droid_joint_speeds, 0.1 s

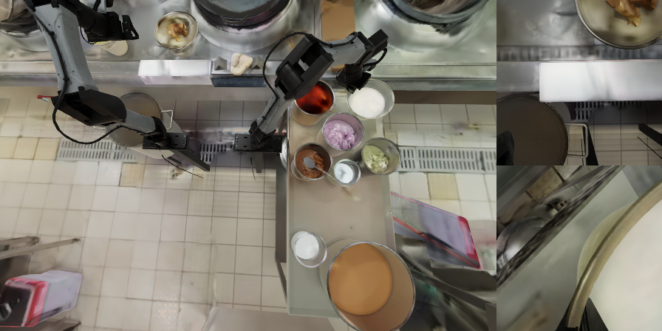R joints -55 113 87 -48 16 -17, 211 -591 97, -8 -37 -93, -62 -70 34, 4. L joints 13 77 98 -85 6 10, 272 256 317, 45 0 -89, 2 -100 2, 98. Camera -263 -228 870, 19 7 -98, 4 -100 -6

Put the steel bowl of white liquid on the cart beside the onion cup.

[0.01, -0.01, -0.06, 0.08, 0.02, 0.00, 1.00, 0.00, 0.00, 0.00, 0.00, 0.00, 0.00, 0.00]
